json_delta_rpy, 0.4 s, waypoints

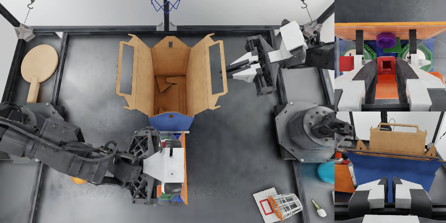R 120 -149 217, -11 96 -24, 99 13 4, 6. L -117 8 170, 2 -48 -88, -100 -1 -1, 20. Camera -127 0 688, 29 1 -96, 0 -100 -1

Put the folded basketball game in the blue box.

{"right": {"position": {"x": 0.0, "y": 0.0, "z": 0.1}, "rotation": {"roll": 0.0, "pitch": 0.1, "yaw": -0.1}}, "left": {"position": {"x": -5.1, "y": -13.7, "z": 183.3}, "rotation": {"roll": -1.6, "pitch": 0.5, "yaw": -0.4}, "grip": 0.00}}
